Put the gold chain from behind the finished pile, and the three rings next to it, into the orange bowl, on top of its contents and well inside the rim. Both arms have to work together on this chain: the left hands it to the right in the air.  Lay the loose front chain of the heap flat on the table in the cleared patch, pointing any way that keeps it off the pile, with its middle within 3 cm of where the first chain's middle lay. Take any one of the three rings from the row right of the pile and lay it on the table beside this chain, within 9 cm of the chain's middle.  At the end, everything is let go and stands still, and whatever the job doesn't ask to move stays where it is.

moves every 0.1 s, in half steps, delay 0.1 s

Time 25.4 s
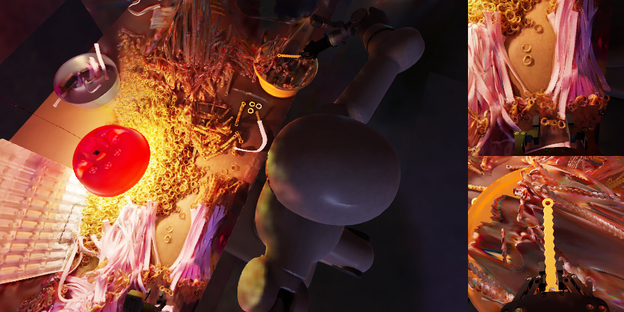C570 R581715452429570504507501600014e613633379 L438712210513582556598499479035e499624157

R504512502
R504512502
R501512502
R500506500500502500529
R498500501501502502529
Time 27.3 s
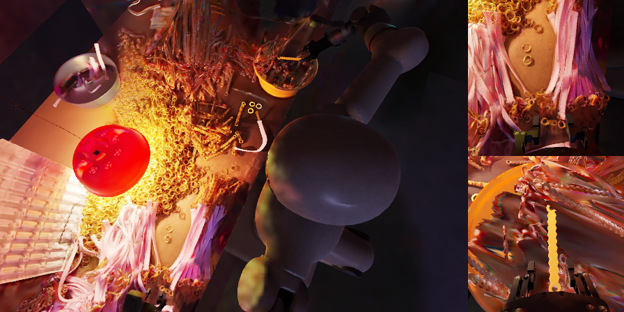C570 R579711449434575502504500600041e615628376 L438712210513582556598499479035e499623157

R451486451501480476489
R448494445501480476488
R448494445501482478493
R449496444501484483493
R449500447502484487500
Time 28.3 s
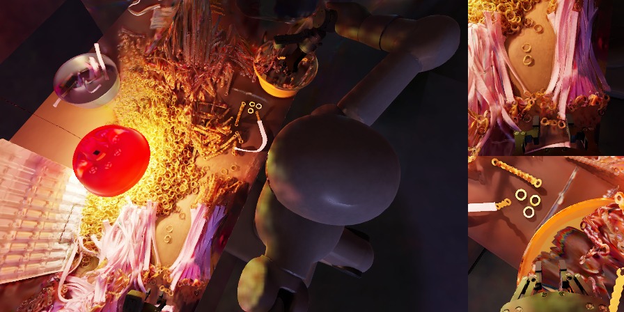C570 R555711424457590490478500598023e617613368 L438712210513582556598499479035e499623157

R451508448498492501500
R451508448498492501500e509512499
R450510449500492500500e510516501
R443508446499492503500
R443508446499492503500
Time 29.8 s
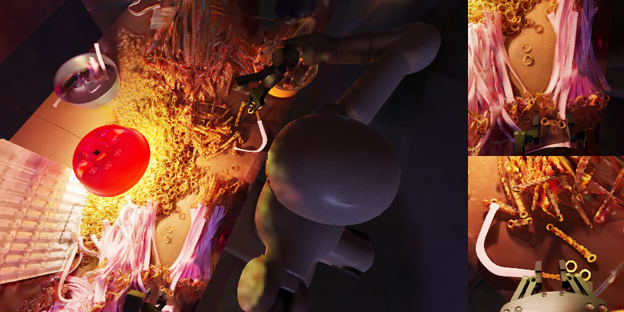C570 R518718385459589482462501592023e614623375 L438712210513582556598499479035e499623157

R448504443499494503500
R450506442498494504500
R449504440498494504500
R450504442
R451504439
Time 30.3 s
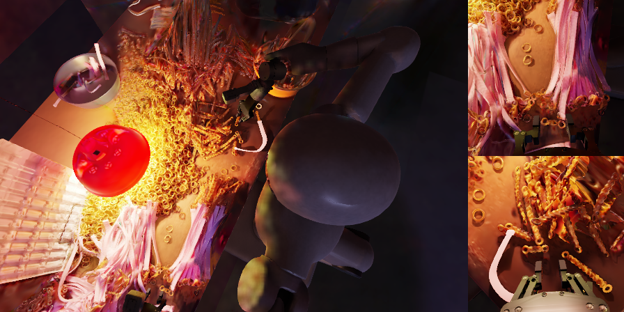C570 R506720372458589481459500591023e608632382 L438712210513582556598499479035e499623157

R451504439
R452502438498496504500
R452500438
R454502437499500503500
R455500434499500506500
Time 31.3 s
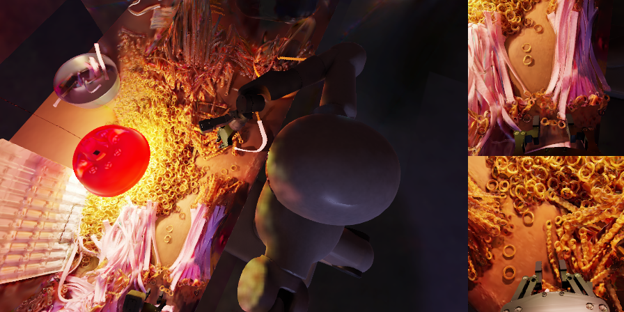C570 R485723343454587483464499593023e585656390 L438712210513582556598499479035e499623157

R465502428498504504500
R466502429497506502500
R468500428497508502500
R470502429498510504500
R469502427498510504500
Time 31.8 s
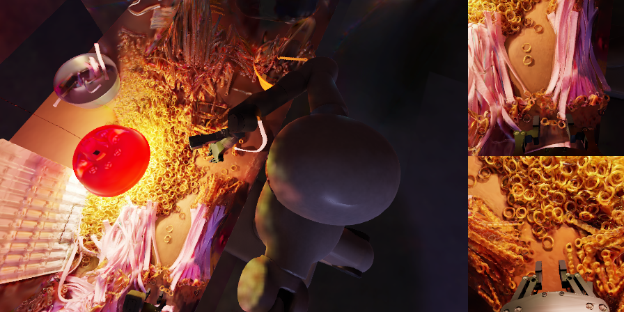C570 R476723327450585487472499596023e569669388 L438712210513582556598499479035e499623157

R471502426497510502500
R469498427497510502500e419530472
R470498429498510504500e420524469
R470498432499512506500
R472500428498512504500
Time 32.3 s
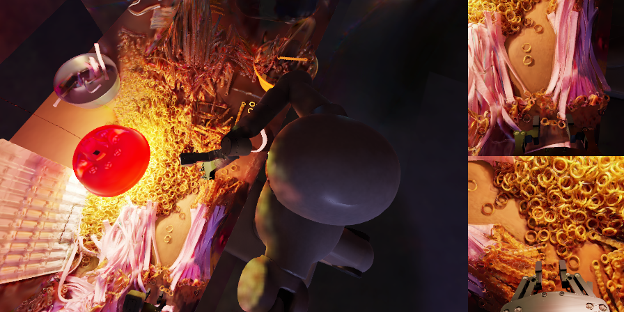C570 R469724312447584491482499598023e552677381 L438712210513582556598499479035e499623157

R471500426497510502500e415504458
R472506428498508501500e402464471
R468506437502508503500
R468512440502506503500
R469518439501506502500e422464454
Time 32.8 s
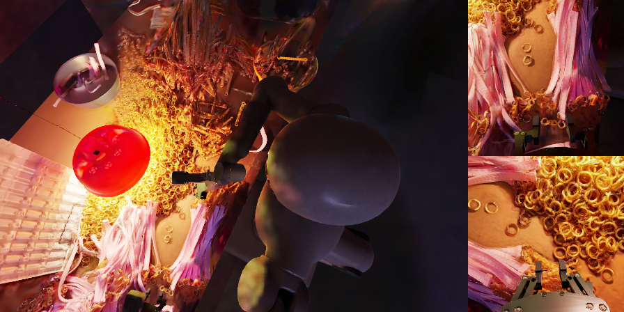C570 R461726294444583495492501600023e530676370 L438712210513582556598499479035e499623157

R472526440e432476450
R472528442502502503500
R477532448
R484534456e466492460
R488530465e468480471
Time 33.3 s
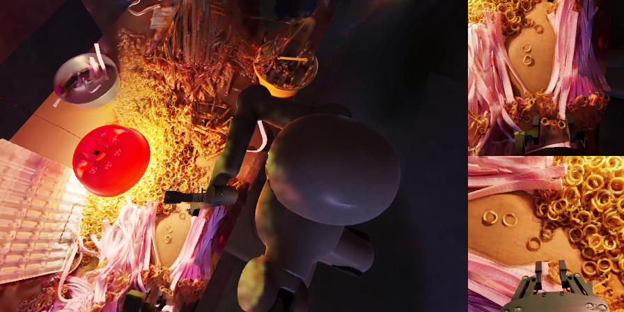C570 R456734280444583497496501600023e517673359 L438712210513582556598499479035e499623157

R490512483
R493510485
R492512484
R493512481e480478482
R497512483e479472485
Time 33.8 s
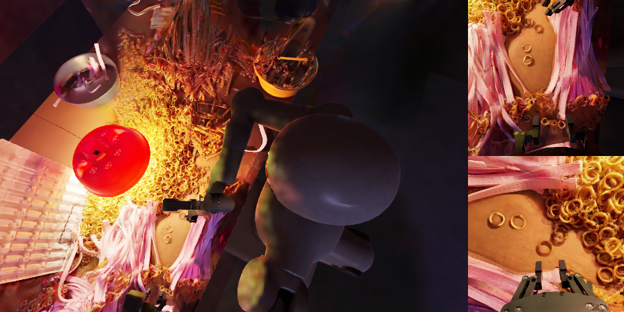C570 R454737276444583497496500600023e513672355 L438712210513582556598499479035e499623157

R491506489
R493508488
R494508487
R496508486e487484487
R499506491e488482491
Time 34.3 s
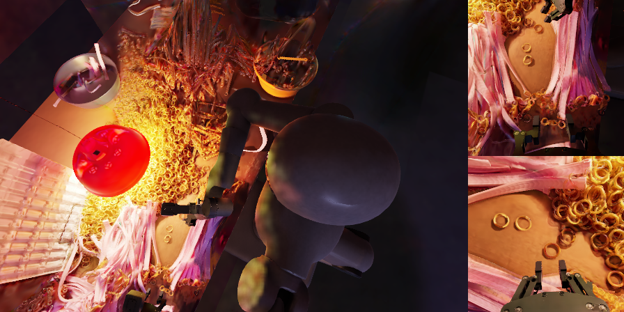C570 R452740273444583497496501600023e510669351 L438712210513582556598499479035e499623157

R496498498
hold
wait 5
R494502499
R489504497
R489504497
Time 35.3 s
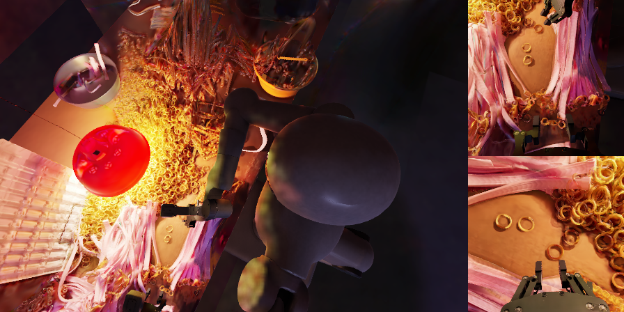C570 R451740273443582497496500600023e508667350 L438712210513582556598499479035e499623157

R491504496
R490506495e490486492
R491506496e490484492
R487502498
R487506498
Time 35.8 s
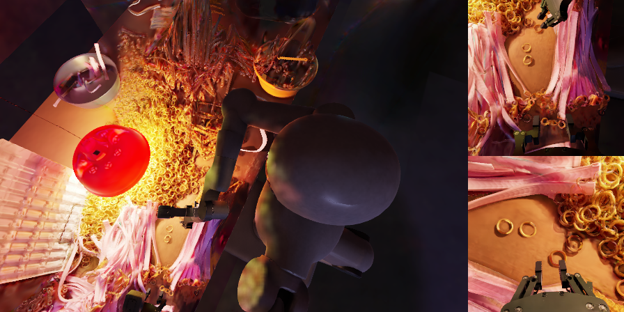C570 R448741272443582497495500600023e507665348 L438712210513582556598499479035e499623157

R491506496
R493510497
R495514496
R497512499
R499512498
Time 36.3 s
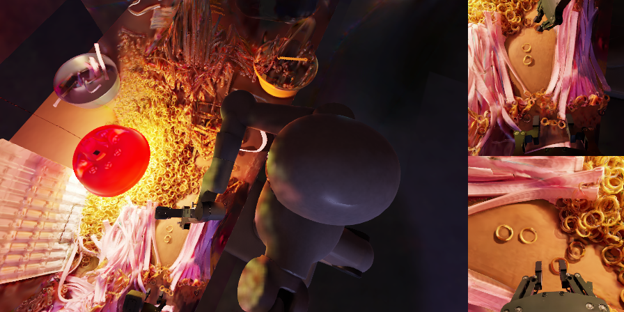C570 R446743271443582497496500600023e506666346 L438712210513582556598499479035e499623157

R501516497
R503516498
R503514501
R502514499
R502514499
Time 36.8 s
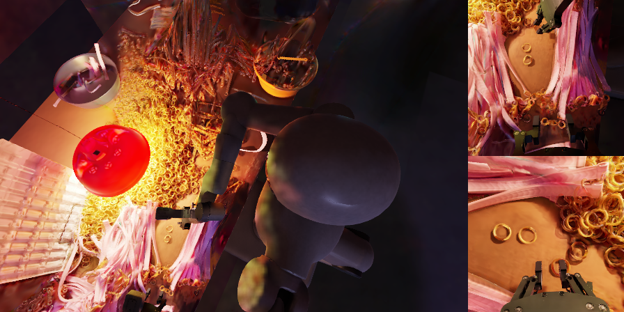C570 R445746271443582497495500600023e507667346 L438712210513582556598499479035e499623157

R502516499
R502516499
R503514498
R503514498
R502516499
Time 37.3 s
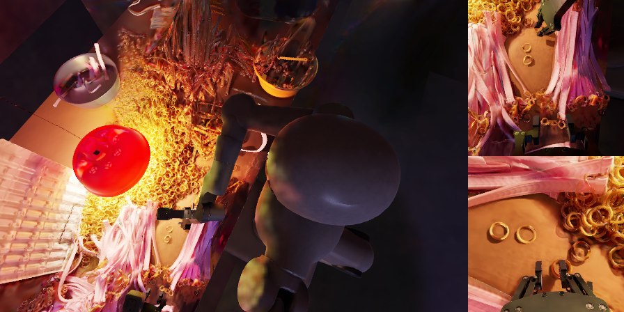C570 R446749271443582497495500600023e507669345 L438712210513582556598499479035e499623157

R502514499e508520502
R502512499e509520504
R504512500
R502510503
R501508502
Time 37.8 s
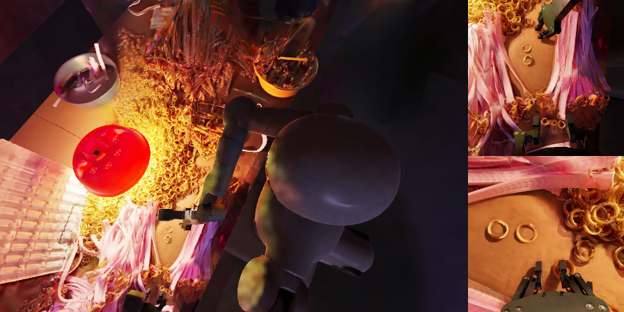C570 R446752271443582497495500600023e508671344 L438712210513582556598499479035e499623157

R501510502
R502512503
R500500500
R500500500500500500500
hold
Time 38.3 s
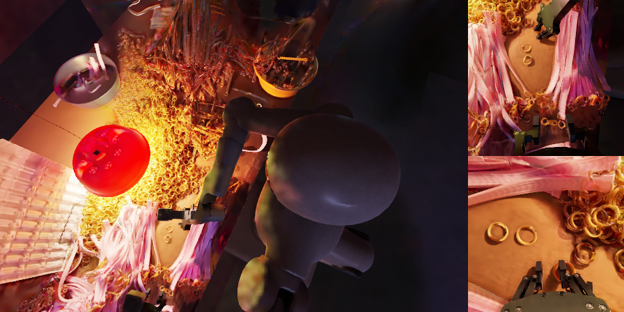C570 R445752271443582497495500600022e508671344 L438712210513582556598499479035e499623157

hold
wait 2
R501502502500500500478
R501502502500500500478
R500500500500500500489
hold
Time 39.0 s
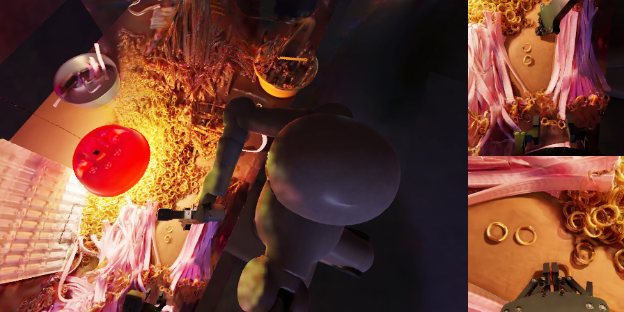C570 R445752271443582497495500600003e508671344 L438712210513582556598499479035e499623157

hold
hold
R502488499
R502476499
R497456502
R495444503
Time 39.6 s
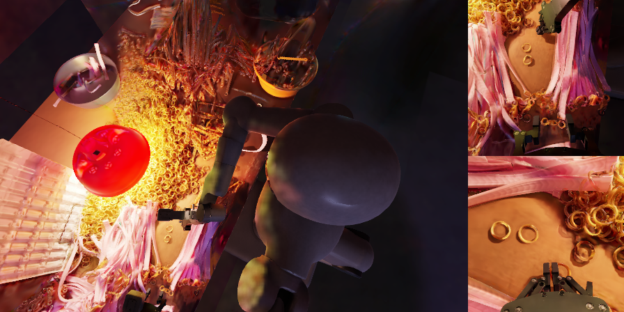C570 R446748271443582497495500600003e508670345 L438712210513582556598499479035e499623157

R494462501
R496486500
hold
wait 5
R511480521
R521462541
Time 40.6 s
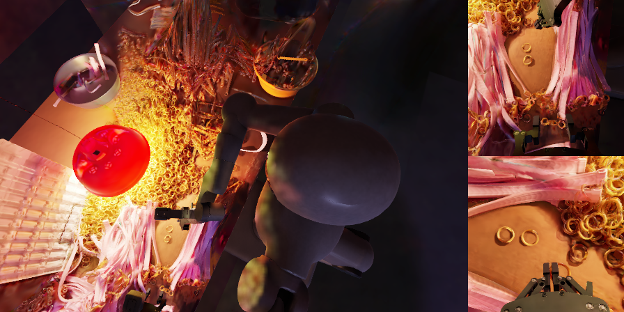C570 R446742272443582497495500600003e508666349 L438712210513582556598499479035e499623157

R524456554
R525458553500498500498
R526462554501496497498
R526466557
R528472560500494500498e531448561
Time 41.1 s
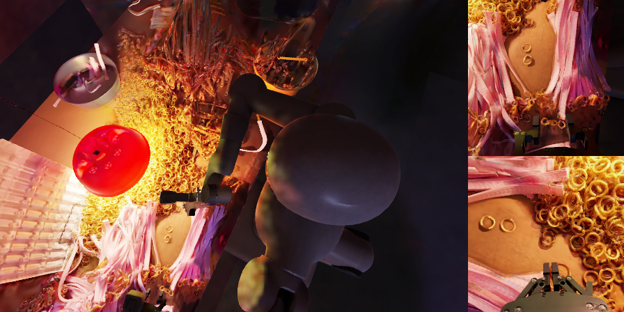C570 R453732286444583496494500600003e514659363 L438712210513582556598499479035e499623157

R531476561500492500498e538444561
R528480568502492499498
R533488564501490497498
R534492566501490497498
R534494566502490499498
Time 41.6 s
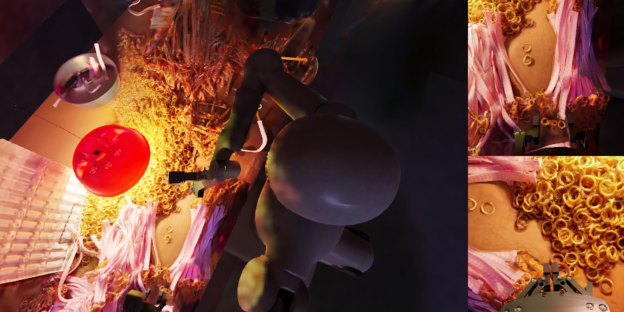C570 R461728301446584491484501599003e527649378 L438712210513582556598499479035e499623157

R532494567503488498498
R534496566502488496498
R532494567501490497498
R532494567501490497498
R532494567501490497498e592494530
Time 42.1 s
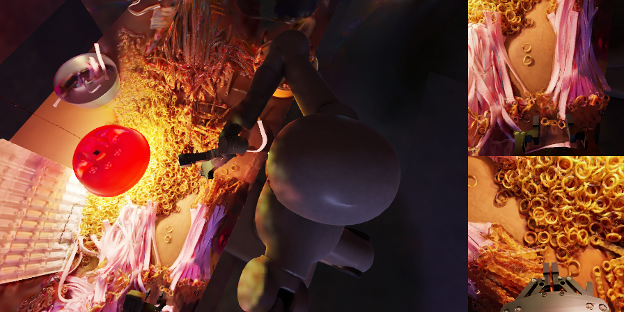C570 R470726318449585486473500596003e546643389 L438712210513582556598499479035e499623157

R532494567501490497498e593498525
R535494565501492497498
R535494565501492497498
R535494565501492497498
R535494565502494499498
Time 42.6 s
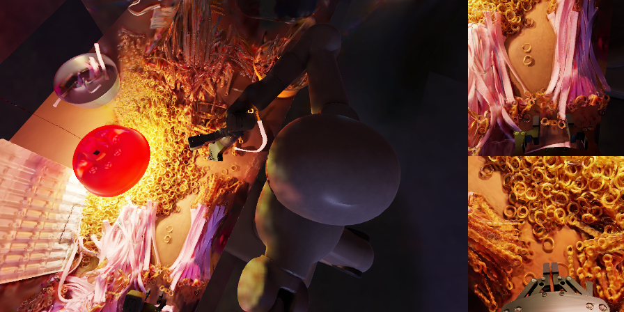C570 R478725332453586482464500593003e567641393 L438712210513582556598499479035e499623157

R535492565500496500498
R537492564499496498498
R537492564
R535492565502498499498
R537492564
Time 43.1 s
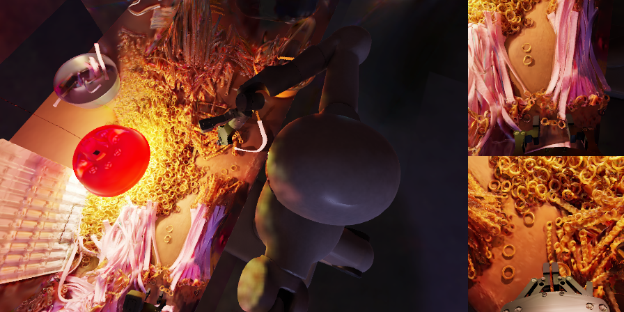C570 R488722349455587479458500591003e589641391 L438712210513582556598499479035e499623157

R537492564
R539492563500500500498
R539490563
R537488564
R536488562498504501498
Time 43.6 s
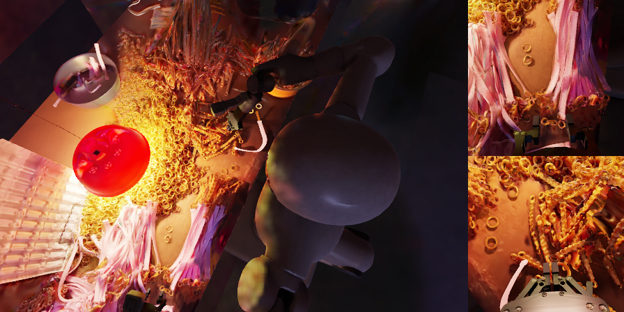C570 R499720365455587479457500590003e605642384 L438712210513582556598499479035e499623157

R538488561
R539488563499504503498e542488472
R541488562499506503498e539484471
R548496559500508500498
R546492559500508500498
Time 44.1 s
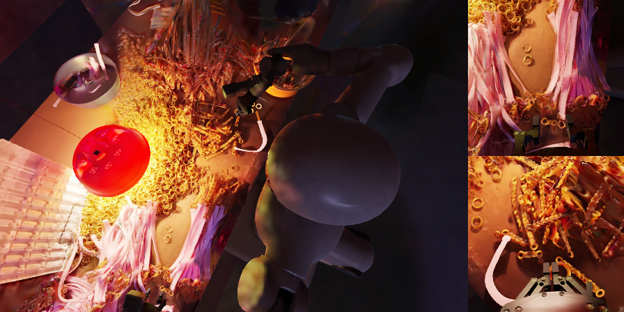C570 R508716380453586480461500592003e616642377 L438712210513582556598499479035e499623157

R546490559498508501498
R544490560499508503498
R546490559499508503498
R546488559498510501498
R546488559500510500498e517482482
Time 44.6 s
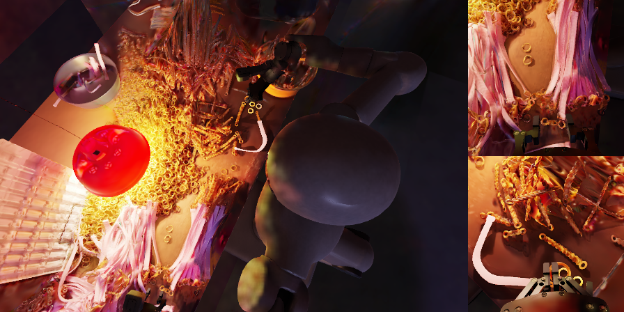C570 R518713393450585482466500594003e622641371 L438712210513582556598499479035e499623157

R546490559501508502498e514480484
R549492557498508501498
R548490559498510501498
R546490559499510503498
R547492558501510502498
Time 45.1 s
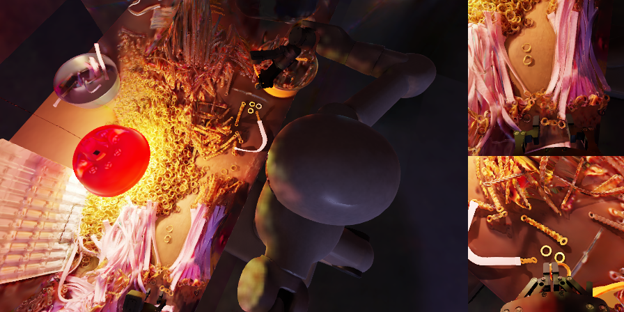C570 R530710409446583485474500597003e626638367 L438712210513582556598499479035e499623157

R547492558500510500498
R547494558498510501498e498480501
R548498559499510503498e495478503
R552506557499510498498
R549506557499510498498
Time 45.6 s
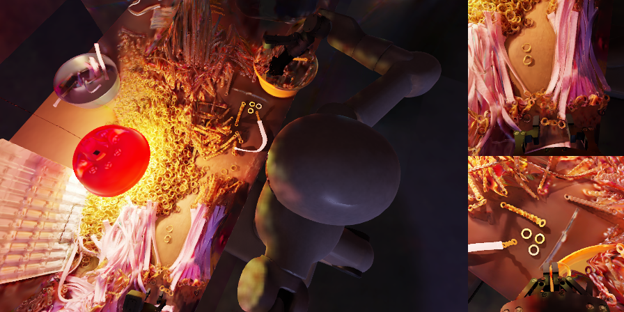C570 R543708424444582490483500599003e626636367 L438712210513582556598499479035e499623157

R544510555500512500498
R540516550500512500498
R526514531499506498498e490486511
R519514523499504498498e488484512
R522518524499504498498
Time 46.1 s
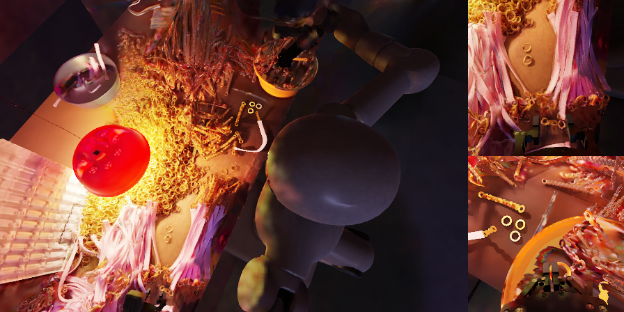C570 R551710435443582495491500600003e624635369 L438712210513582556598499479035e499623157

R522518524500506500498
R518516517
R513512513
R507512507499502498498
R505514504
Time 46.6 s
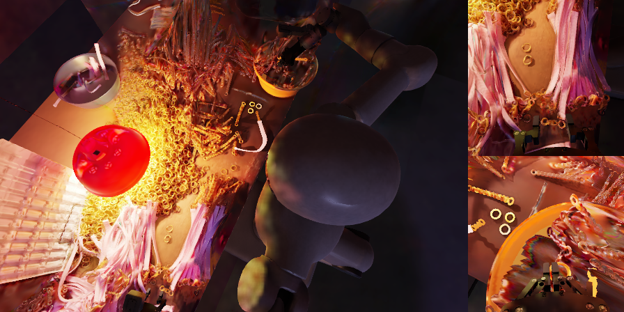C570 R555713439443582497495500600003e623634370 L438712210513582556598499479035e499623157

R505516504e491490508
R503516505e491490508
R506516501
R502514499
R502510499500500500514
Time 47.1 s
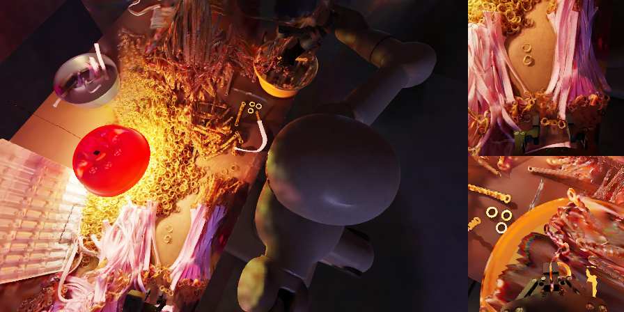C570 R555716440443582497495500600003e622634372 L438712210513582556598499479035e499623157

R502506499500500500512
R502504499500500500509
hold
hold
hold
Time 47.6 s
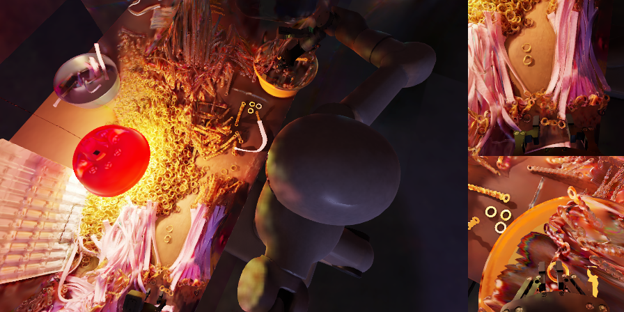C570 R555717440443582497495500600014e622633371 L438712210513582556598499479035e499623157

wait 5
R500484500
R500468500
R486462485500496496506
R471464468501494490506
R456476455501490490512
R452486449503490489509
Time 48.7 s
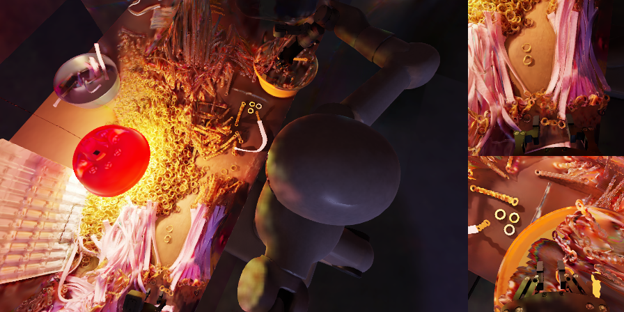C570 R550710434448585495492501600022e623632370 L438712210513582556598499479035e499623157

R453494447503490489513e496480500
R453496447501490490508e492482502
R458502446501490490509
R455502446500488493505
R454504444500488496505
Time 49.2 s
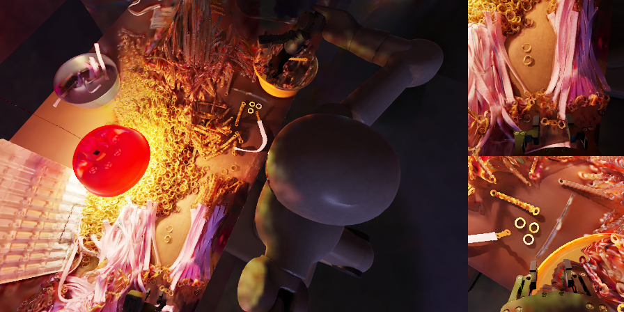C570 R539709421456589492483501599038e622629370 L438712210513582556598499479035e499623157

R454506444501490497500
R455508443501490497500
R455508443500490500500
R454508444499490503500
R455510443498490501500
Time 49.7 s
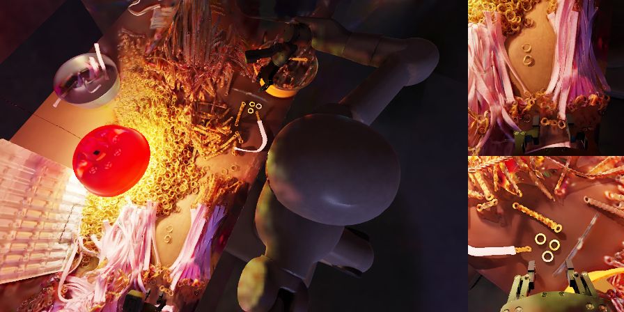C570 R528712407458590489475501597040e620630372 L438712210513582556598499479035e499623157

R456512440500490500500
R454512441500490500500
R456510440498490501500
R457510442499490503500
R457510442499490503500
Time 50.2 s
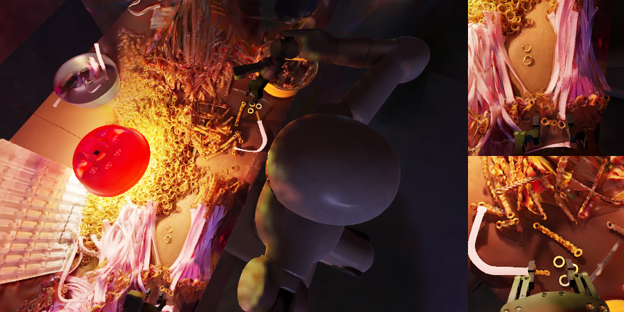C570 R517715393458590485467501595040e616633376 L438712210513582556598499479035e499623157

R457510442500490500500
R457510442500490500500
R456510440498490501500
R459510441498490501500
R458508439499490503500
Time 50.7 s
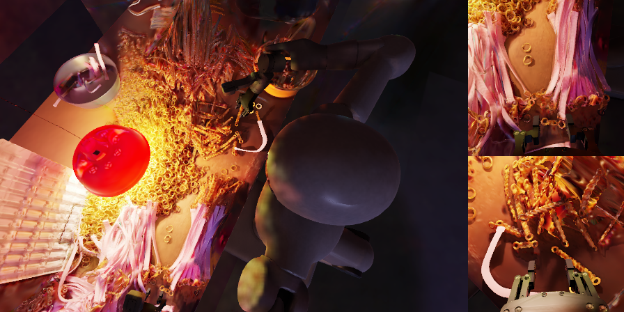C570 R506718378459589481460501592040e610637381 L438712210513582556598499479035e499623157

R458508439499490503500
R461508440500492500500
R461508440500492500500
R459506438499490503500
R459506438498492501500
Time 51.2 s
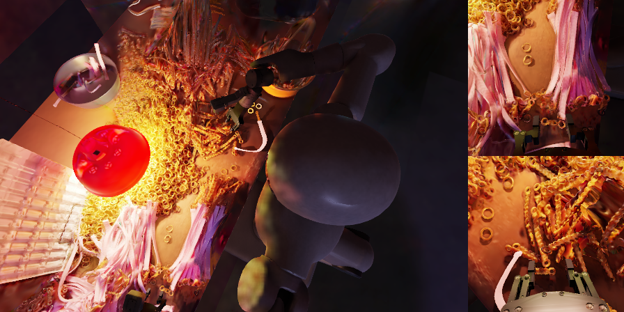C570 R496721363459589478454501589040e600642387 L438712210513582556598499479035e499623157

R462506439500492500500
R461506437499492503500
R461504437499492503500
R464506438500492500500
R463506436498492501500e441544508
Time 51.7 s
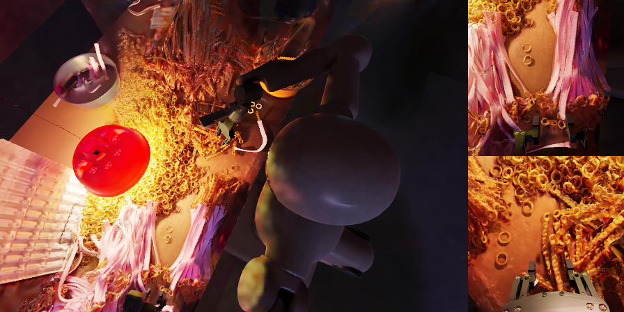C570 R486723348460588475449501586040e586648391 L438712210513582556598499479035e499623157

R464506438498492501500e444546504
R466508437498494501500
R464506438498494501500
R464504438498494501500
R464504438498494501500
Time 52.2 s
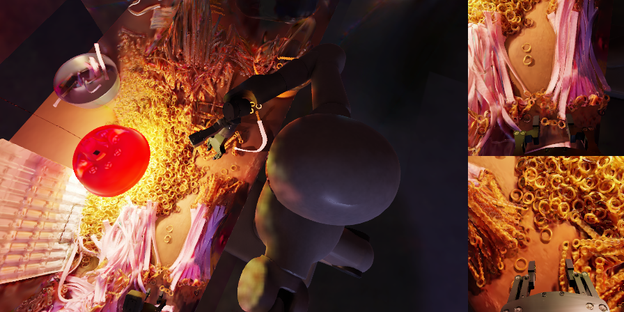C570 R477724332460588472444501583040e571658391 L438712210513582556598499479035e499623157

R463504436498494501500
R464504438499494503500
R464502438e431510486
R466502437498496501500e428502486
R461500440501494502500
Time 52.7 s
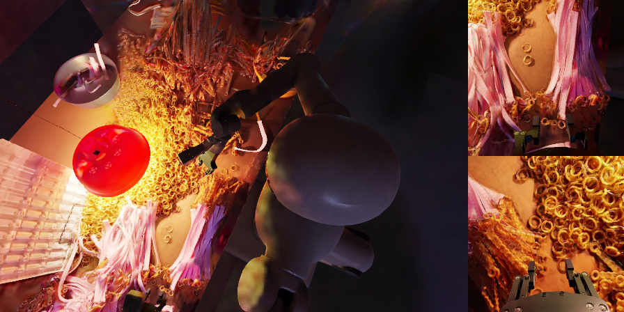C570 R469726316461587470441501581040e555664388 L438712210513582556598499479035e499623157

R464502438499494503500
R466502437499494503500
R467504438e432492474
R467504436500494500500e429484473
R462498441502494503500
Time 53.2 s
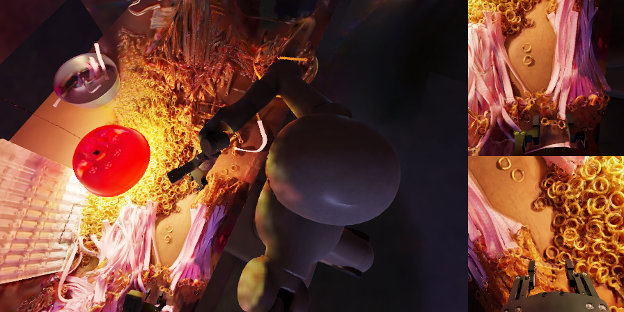C570 R460727300461586468438501578040e539666381 L438712210513582556598499479035e499623157

R462500439499494503500
R464502438
R464502438498496501500e441484461
R465502435498494501500e441476461
R462500441502494503500
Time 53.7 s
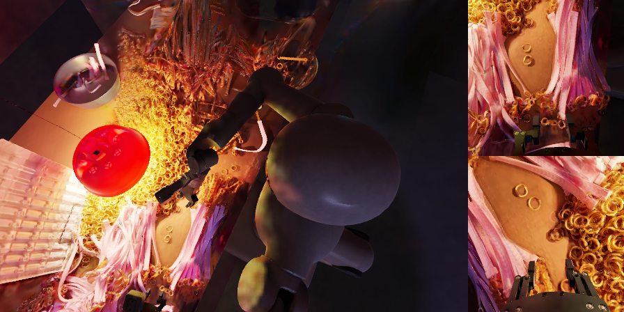C570 R451728284461585465435502576040e524666371 L438712210513582556598499479035e499623157

R465506439
R465510439499496503500
R466518441e460494450
R468524440e460494447
R468526444
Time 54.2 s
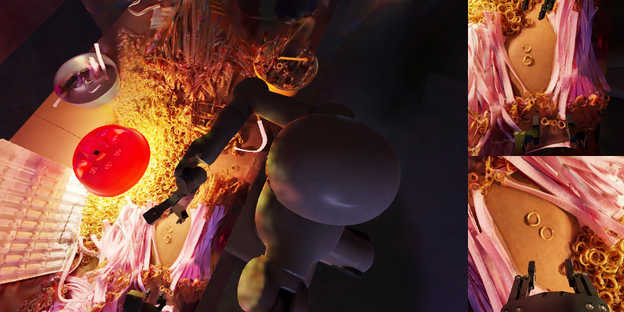C570 R443731271461585464433501574040e514665360 L438712210513582556598499479035e499623157

R471530445500496500500
R475536452
R479534461
R484528470
R491514482
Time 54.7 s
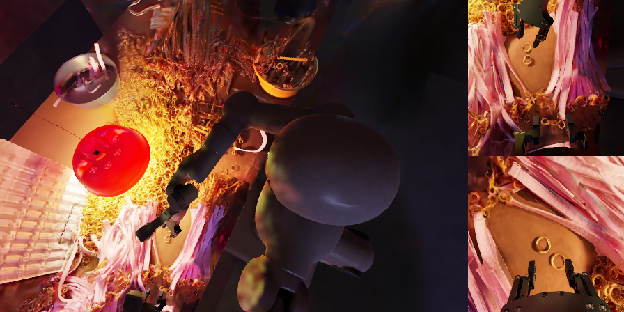C570 R436739258462585463432501573040e507667347 L438712210513582556598499479035e499623157

R493512485
R492514484
R494514483
R494512487
R494510490
